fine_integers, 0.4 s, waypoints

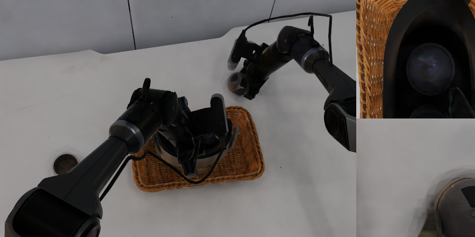R 547 -225 22, 20 34 -92, 86 -52 0, 56. L 339 -52 139, 1 -37 -93, -99 9 -4, 25. Camera 8 62 926, 46 -10 -89, -21 -98 0
54720,-22481,2169,-25201,-14234,-5152,5598,33947,-5168,13898,19236,-21273,4114,2506

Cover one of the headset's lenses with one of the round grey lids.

54720,-22480,2169,-25198,-14270,-5178,1571,34379,-1936,18597,19816,-20764,4001,2468
